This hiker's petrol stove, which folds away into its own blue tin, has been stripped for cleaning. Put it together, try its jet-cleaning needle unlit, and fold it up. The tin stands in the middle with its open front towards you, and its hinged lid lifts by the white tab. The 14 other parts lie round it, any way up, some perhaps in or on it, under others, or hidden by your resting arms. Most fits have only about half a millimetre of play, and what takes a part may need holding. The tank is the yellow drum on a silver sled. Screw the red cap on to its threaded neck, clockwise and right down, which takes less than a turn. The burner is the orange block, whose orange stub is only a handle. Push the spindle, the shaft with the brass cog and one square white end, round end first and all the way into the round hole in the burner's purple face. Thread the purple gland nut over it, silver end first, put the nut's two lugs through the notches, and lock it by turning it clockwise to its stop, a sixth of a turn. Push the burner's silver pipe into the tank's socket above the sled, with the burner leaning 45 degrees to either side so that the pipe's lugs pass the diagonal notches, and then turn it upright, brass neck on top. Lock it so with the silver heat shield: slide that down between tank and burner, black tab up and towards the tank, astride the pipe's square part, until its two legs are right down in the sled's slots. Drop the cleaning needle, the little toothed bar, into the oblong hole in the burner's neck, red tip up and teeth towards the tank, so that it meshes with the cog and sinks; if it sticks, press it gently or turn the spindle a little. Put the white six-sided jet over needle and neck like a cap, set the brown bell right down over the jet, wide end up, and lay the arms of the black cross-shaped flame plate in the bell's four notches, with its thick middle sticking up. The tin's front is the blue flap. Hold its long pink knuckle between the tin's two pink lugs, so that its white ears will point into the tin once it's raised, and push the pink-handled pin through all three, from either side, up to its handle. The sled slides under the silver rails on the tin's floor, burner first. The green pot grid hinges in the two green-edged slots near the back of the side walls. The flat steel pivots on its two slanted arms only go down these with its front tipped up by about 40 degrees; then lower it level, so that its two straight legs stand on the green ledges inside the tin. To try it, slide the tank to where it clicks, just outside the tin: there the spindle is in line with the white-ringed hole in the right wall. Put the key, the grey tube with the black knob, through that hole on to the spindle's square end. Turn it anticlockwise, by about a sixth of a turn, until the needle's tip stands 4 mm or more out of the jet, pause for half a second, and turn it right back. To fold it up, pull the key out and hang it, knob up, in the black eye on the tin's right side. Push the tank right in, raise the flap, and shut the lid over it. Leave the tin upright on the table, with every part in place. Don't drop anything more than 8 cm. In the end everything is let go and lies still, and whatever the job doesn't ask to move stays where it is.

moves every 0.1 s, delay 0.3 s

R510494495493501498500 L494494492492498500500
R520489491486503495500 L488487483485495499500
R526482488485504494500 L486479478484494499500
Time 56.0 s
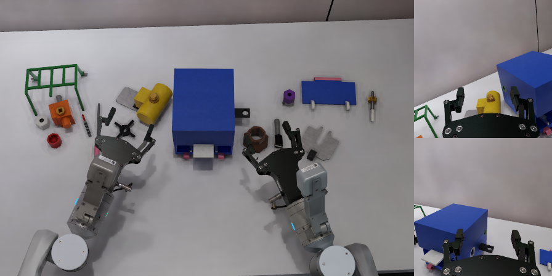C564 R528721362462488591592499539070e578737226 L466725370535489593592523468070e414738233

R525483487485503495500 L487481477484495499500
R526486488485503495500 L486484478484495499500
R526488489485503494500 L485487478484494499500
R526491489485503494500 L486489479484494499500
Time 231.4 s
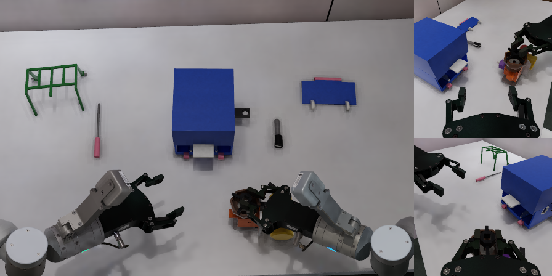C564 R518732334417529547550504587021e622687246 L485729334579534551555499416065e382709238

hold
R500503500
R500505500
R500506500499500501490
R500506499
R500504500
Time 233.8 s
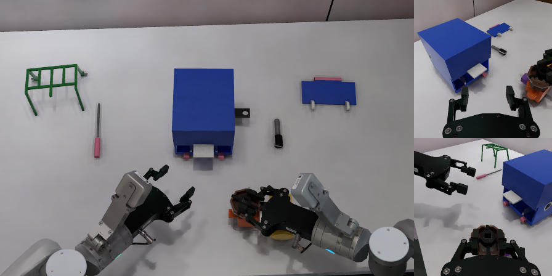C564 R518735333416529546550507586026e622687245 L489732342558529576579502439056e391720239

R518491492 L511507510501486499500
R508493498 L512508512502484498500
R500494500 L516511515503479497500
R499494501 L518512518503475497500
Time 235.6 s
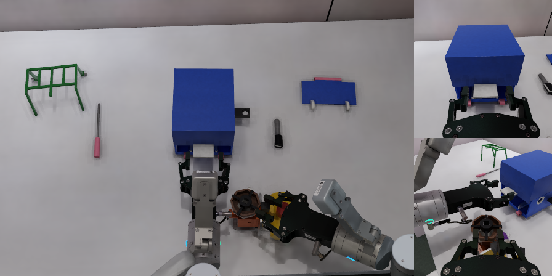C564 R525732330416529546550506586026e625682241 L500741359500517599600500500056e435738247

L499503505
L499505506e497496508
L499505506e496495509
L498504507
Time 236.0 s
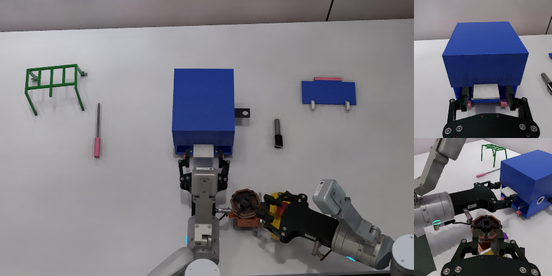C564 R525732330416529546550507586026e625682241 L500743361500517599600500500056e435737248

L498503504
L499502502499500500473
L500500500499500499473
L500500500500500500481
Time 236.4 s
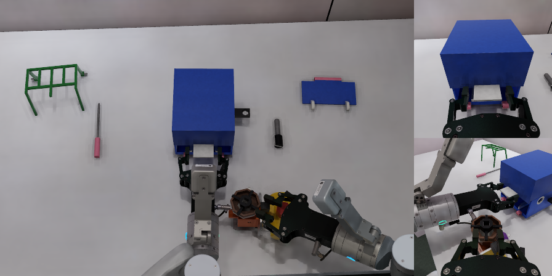C564 R525732330416529546550507586026e625682241 L499745363500517599600500500056e435736250

L500499500500500500490
L500499500500500500489
L500499500500500500489
hold
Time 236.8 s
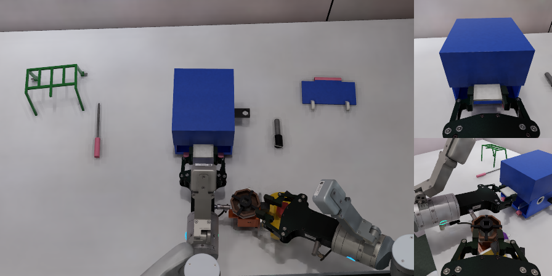C564 R525732330416529546550507586026e625682241 L499745363500518598600500500040e435735251

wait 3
L500484502
L500469503
L500458506
L500456508
L500457514
L500458518
L500461522
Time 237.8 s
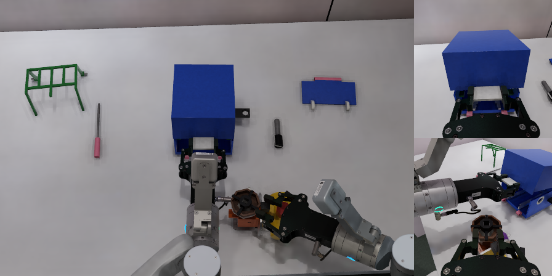C564 R525732330416529546550507586026e625682241 L499733364500519598600501500040e435734254

L499464524
L499468528e503478525
L499470530e503475526
L499473533
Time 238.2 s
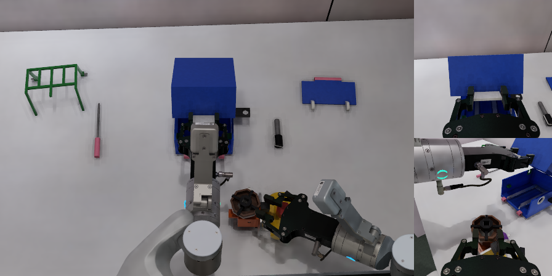C564 R525732330416529546550507586026e625682241 L499719371500518598600500500040e438728261

L500477534
L499487522
L499491523
L499490530e504475518
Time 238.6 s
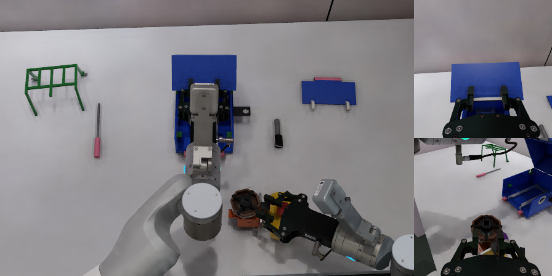C564 R525732330416529546550507586026e625682241 L500709384500517598600500500040e440720269

L499493523e500478515
L499497521
L499498524
L499499524
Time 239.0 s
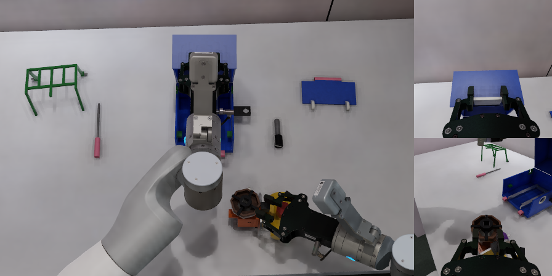C564 R525732330416529546550507586026e625682241 L499705393500518598600499500040e443713275

L499501514
L499504512e501487507
L499505513e501486507
L499505512
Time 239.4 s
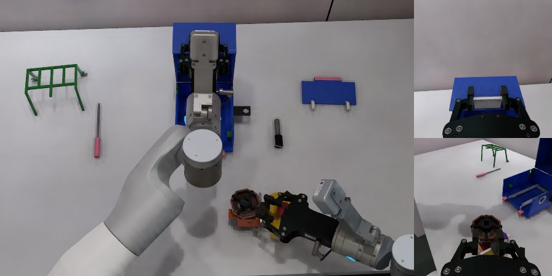C564 R525732330416529546550507586026e625682241 L499703400500517599600500500040e445706278

L499506510
L499507508
L499507508
L499508508
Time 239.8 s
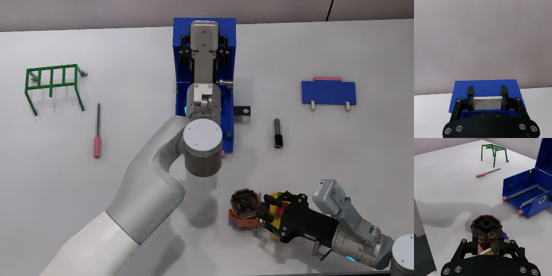C564 R525732330416529546550507586026e625682241 L500703405500516599600500500040e447702280

L499508508e502489504
L499508505e499491504
L499507502
L499507500
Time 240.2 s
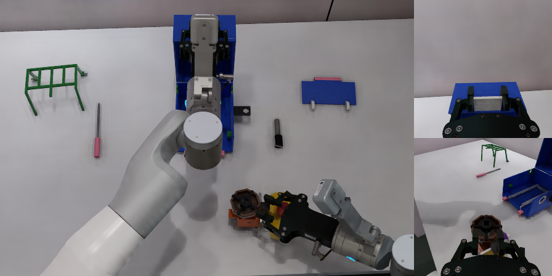C564 R525732330416529546550507586026e625682241 L500703408500516599600499500040e448700281

L499507500
L499507500
L499507500
L499507500
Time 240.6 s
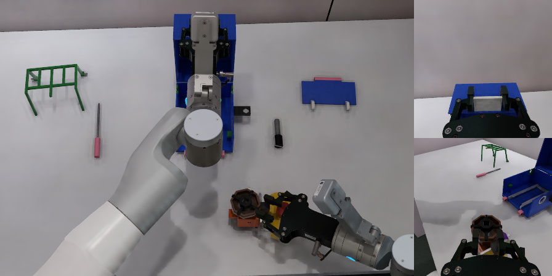C564 R525732330416529546550507586026e625682241 L500703408500516599600500500040e448698282

L499507500
L499507500
L499507500499500500514
L499507500499500500510
L499506500499500500507
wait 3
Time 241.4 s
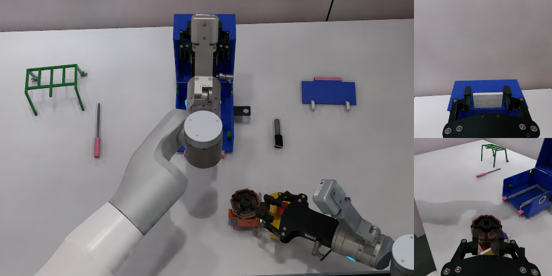C564 R525732330416529546550507586026e625682241 L499705408500517598600500500049e448698282

L499496496
L500493491
L501491486
L501491484
L500492487
L501494491e490498501
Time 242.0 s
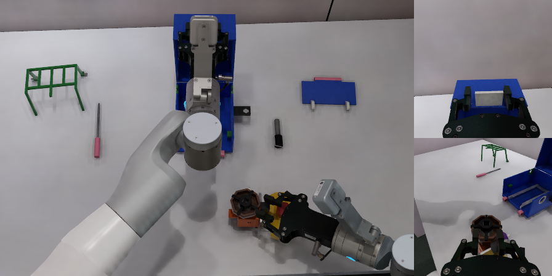C564 R525732330416529546550507586026e625682241 L499703405500517598600500500049e446699282

L501497495e493496502
L500496499
L500497500
L500498500
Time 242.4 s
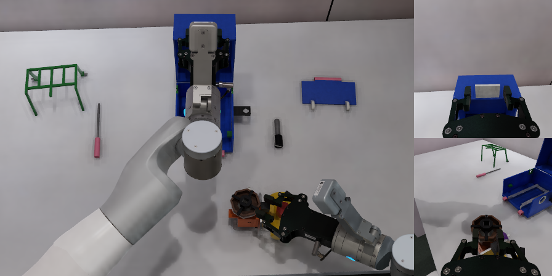C564 R525732330416529546550507586026e625682241 L499702401500518598600500500049e442700281

L500498500
L501498500
hold
hold
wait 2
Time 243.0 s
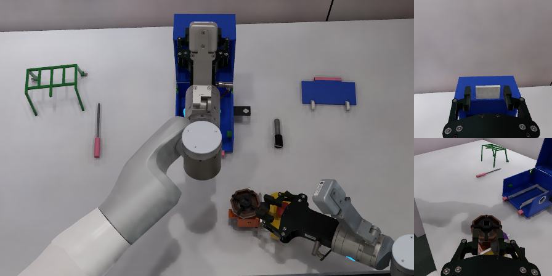C564 R525732330416529546550507586026e625682241 L499701401500517598600500500049e441700282

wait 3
R502500504500502500500 L495504497498500500500
R504500509500504499500 L490508494495500500500
R510499520500510499500 L478519488490499500500
R514497528499514499500 L470526483487499499500
R519500536499517498500 L460535478483499499478
R521502543499520498500 L454540474480499499478
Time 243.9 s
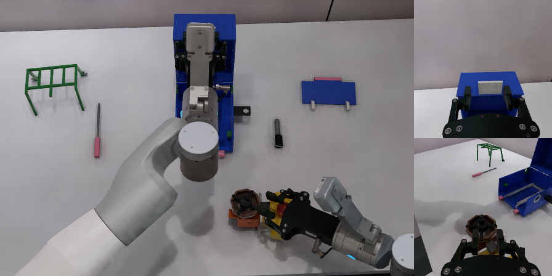C564 R528732334420530553557506582026e625683241 L496705399500525597600500500049e437701281

R523507546498521498500 L450541472479498500484
R522510545498521498500 L451541472480498500500
R522513546499522498500 L451541472480498499500
R521515545499521498500 L450542472479498499500
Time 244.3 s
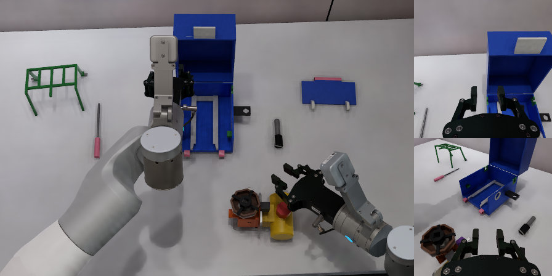C564 R537734351439533572577506563026e623686245 L479720388498550586600500502028e426706277

R520517544498521498500 L450541473479498499500
R521517545498521498500e479517529 L451540473480498500500
R517517540499518499500e477515529 L454537476482498500500
R516517537500516499500 L458534478483498500500e476490494
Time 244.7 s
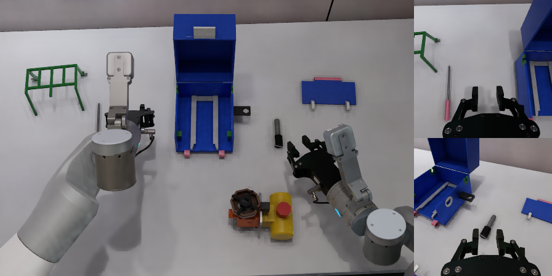C564 R547740369466537586593503535026e617693253 L461737376498574567600499504028e416709272

R514519532499515499500 L470524484488498500500e479485498
R512520529499514499500 L476513492493498502500
R509516524499511499500 L490505497
R508514520499509499500 L495502499
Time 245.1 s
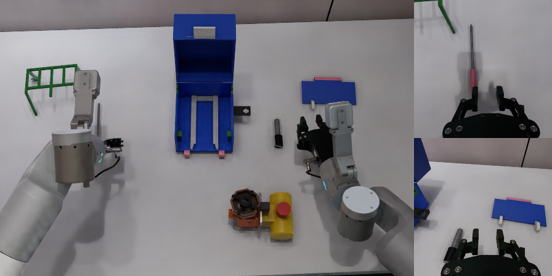C564 R555747384489539592599502511026e608699262 L446750367498587549600499506028e409709269

R506510514499506499500 Le489485502
R503507509500504500500 Le487482502
R502503504 L495498501
L499498501
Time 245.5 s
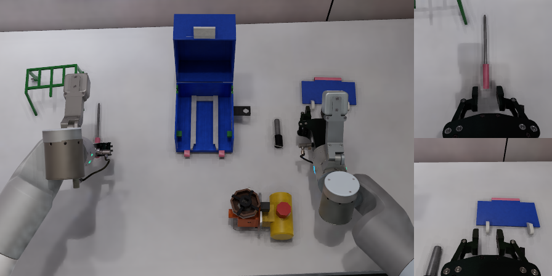C564 R559753392502540592600500498026e601703268 L444752366497589546600499507028e406705269

hold
hold
hold
hold
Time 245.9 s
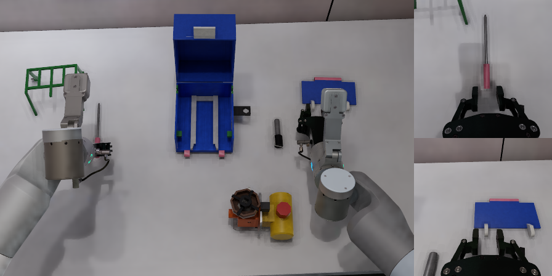C564 R559753393503539592600500497026e599704269 L443751366496589546600501507028e404703270

hold
hold
hold
hold
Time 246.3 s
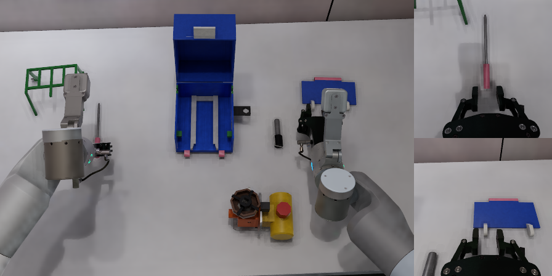C564 R559753393503540592600500497026e599704269 L443751366497589546600500507028e404702270

R499503506 L500507503500500500490
R499506510 L500513505501500499490
R498506511499500499500 L501515504500500500493
R499505508 L501513502e500495502
R498503507 L501509502e499493503
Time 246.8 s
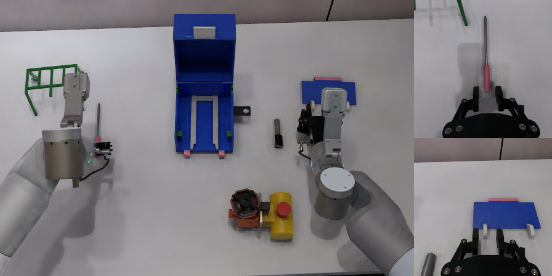C564 R559755395503540592600500496026e598705270 L443753368497588547600499507020e404702270

R499503506 L498506503
R499503506 L498506504
R499503506 L500507503
R499503506 L501507503
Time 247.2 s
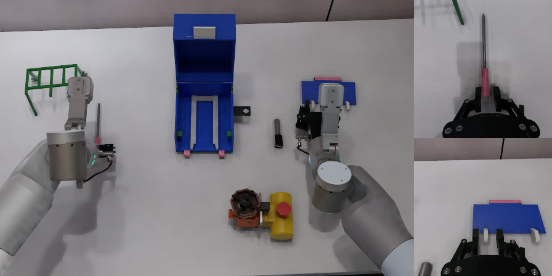C564 R559757398504540591600499496026e594705272 L443757369497589546600500507019e404701271

R499502505 L500506502
R499501503500500500475 L500505500500500500482
R499500501500500500475 L501503500500500500482
R499499501501499500485 L501502499500500500490
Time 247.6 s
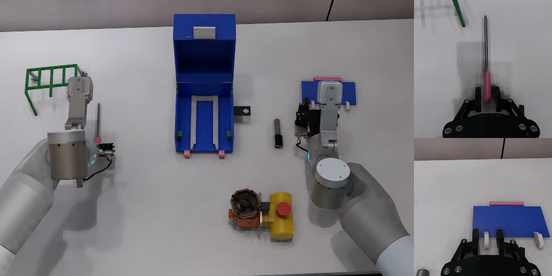C564 R559758400504540591600499496026e593706273 L443759370497588547600500507019e405701271

L500501499500500500491
L500501499500501500491
hold
hold
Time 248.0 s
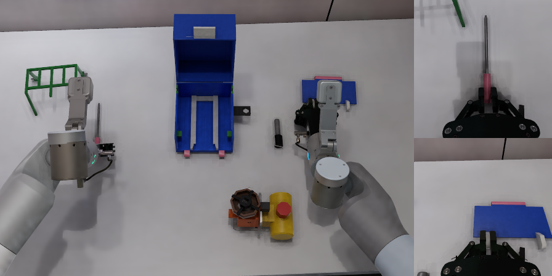C564 R559758400503540592600500497006e592706274 L443760370497588547600499507010e405702271

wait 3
Re503487507
Re504474514
Re502467518
Re499465519
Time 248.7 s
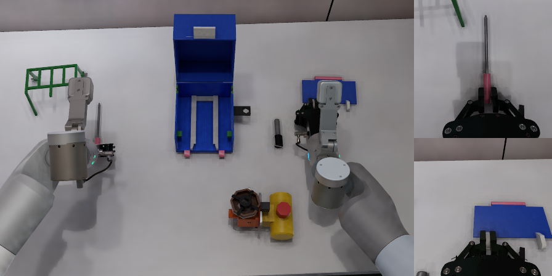C564 R559758400503540592600501496006e592703275 L443760370497588547600499506010e405702271

R503498500e495463520
R503498500e491463520
R503498500e487465519
R503498500e483466518
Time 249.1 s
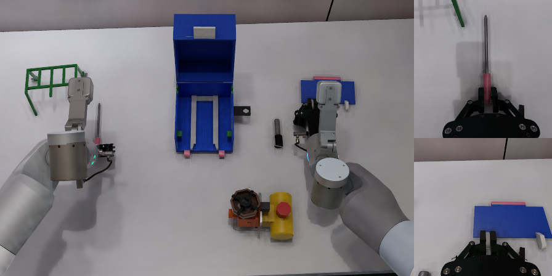C564 R558758400503540592600500497006e592692281 L443760370497588547600499506010e405702271

R504498500e480468517
R505498500
R506498500
R509499500
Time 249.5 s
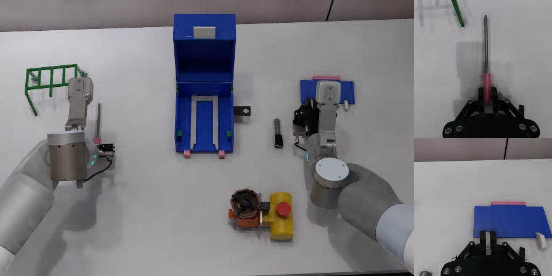C564 R557758400502540592600500498006e587682287 L443760370497588547600499506010e405702271

R511499500500503500496
R512499500500503500496
R513499500500503500496
R513499500500503500496
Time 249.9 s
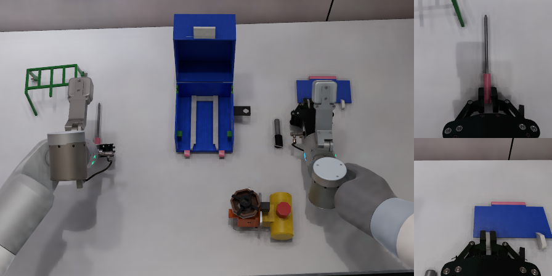C564 R556758400501540592600500499006e585679289 L443760370497588547600499506010e405702271

R513499500500503500496
R513499499500503500496 L501494498
R513499499500503500496 L501487497500501500490
R513499500500503500496 L502481493501505500490
R513499500500503500496e507503496 L503477491503507501490
R511496500e509504495 L504483483503510501490
R511494500501503501496 L506489477503514501490e474491484
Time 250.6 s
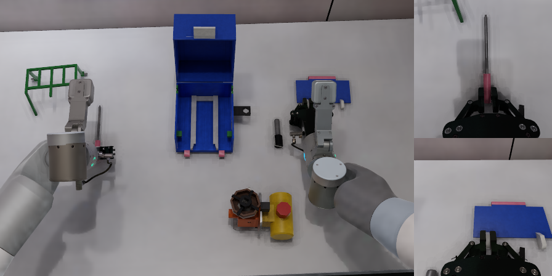C564 R556758400501540592600500499006e585679288 L444758367499589546600500503010e402701269

R505482499500503499495 L505494475503516501490e472489482
R501472498500503498495 L504494476504517502490
R495457498500504496495 L505494480504518502490
R492452495500505495495 L506496482504519502490
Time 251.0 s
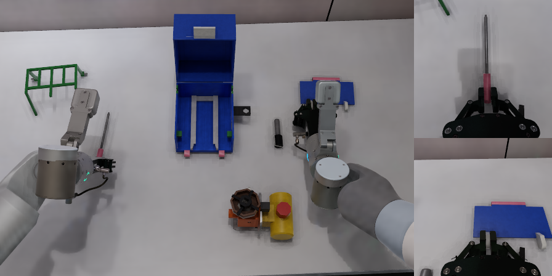C564 R558758399503542591600499497006e587678288 L446754358506588548599501485010e395699264

R482455491500504495495e503476500 L506497488503517502490e485483491
R479463487499504495495e499481501 L505497492503516502490e488480496
R469480479498502497495 L503494499504516503490
R462491474497499498495 L503495500504515502490
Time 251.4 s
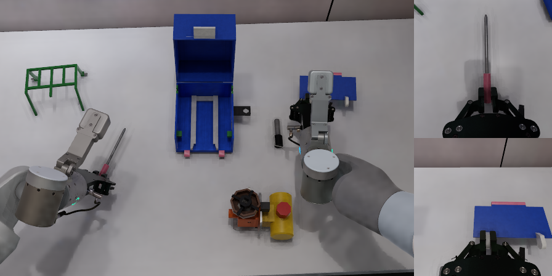C564 R554744395512544589599492491006e588670288 L449754350517586548591504459010e387695258

R457498470496495500495 L505496500504516501490
R458497471496493502495 L505496501504518502490
R460493471497491504495 L505496503504520502490e498479504
R461489471498490505495 L505496505505521502490
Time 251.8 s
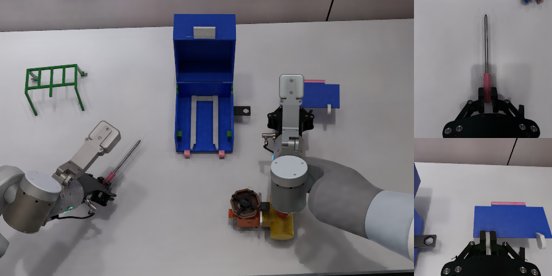C564 R537741383510549586599488495006e586665289 L451755348528585545577509437010e384688257

R466485475499490506495 L503496507505519503490
R470483479500491507495 L504497507504518502490
R473481481501494507495 L505497509504517502490
R473481481502496506495 L504497511504516502490
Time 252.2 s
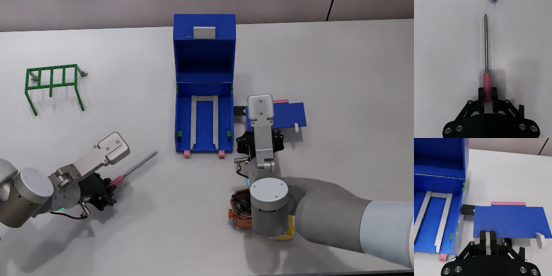C564 R522740371496554584599494509006e586663289 L453755348536584540558513420010e384684259

R467483478503499504495 L505498516504517502490
R461485474503502503495 L505499520504518502490
R454493470503505502495 L505500526503517502490
R454501470502507501495 L504500530503517502490
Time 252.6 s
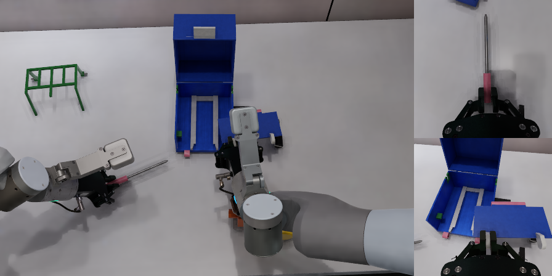C564 R511734363487552584599502514006e584662289 L455756351544584533536518408010e388681263

R462515477502506499495e442505514 L504500531504515502490
R474523485503507498495e444506509 L503500530504513502490
R487530493503506497495 L503501523503511501490
R490534496502504499495 L503500519502508501490
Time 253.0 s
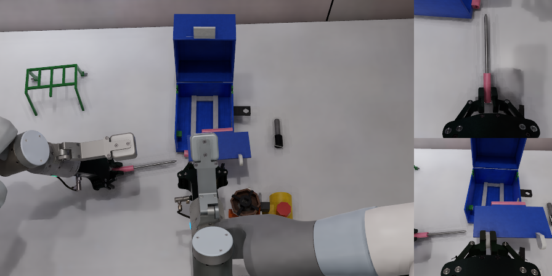C564 R494735351493549587600503506006e569665294 L456757361549584525512521403010e397681272

R499533499501503499495 L501499511501504501490
R502530500e486514499 L502498506
R503519503e491507499 L501497502
R503511503 L502497501
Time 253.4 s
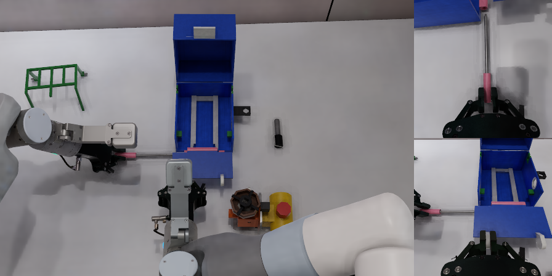C564 R489748348499547588600500501006e555671295 L457759367550584520501523403010e406682278

R503503504 L502497501
R504500503 L501497502
R504497504 L501497502
R504497504 L501497501
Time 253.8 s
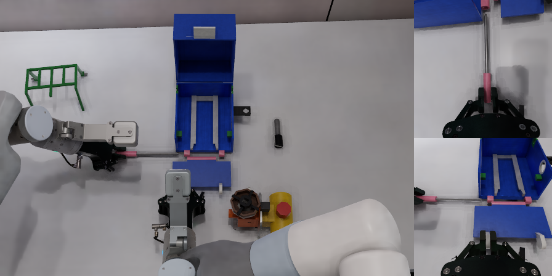C564 R489755348499548588600500501006e552674295 L457759367550584520501523403010e408682278

R504497504 L501498501
R504497504
R503497503
R502498502
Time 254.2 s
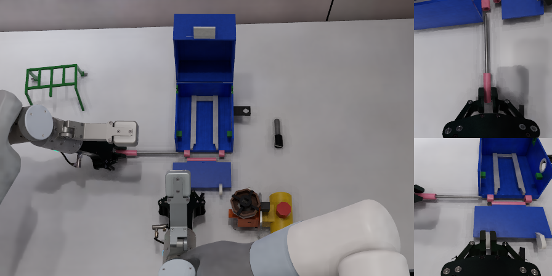C564 R489755348499548588600500501006e552675295 L457758368550584521500524403010e408682278

R501499501
hold
hold
R500501501 L503501499
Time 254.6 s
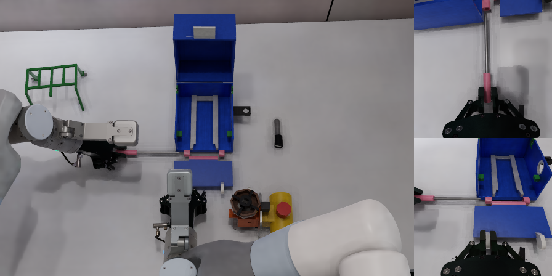C564 R490754349500547588600500500006e552675295 L457758368550584521500524403010e408682278

R501503501 L506501498500500501490
R500504500 L506502498
R500506499 L503501499
R500506499499499500495
R499505498
R500502499
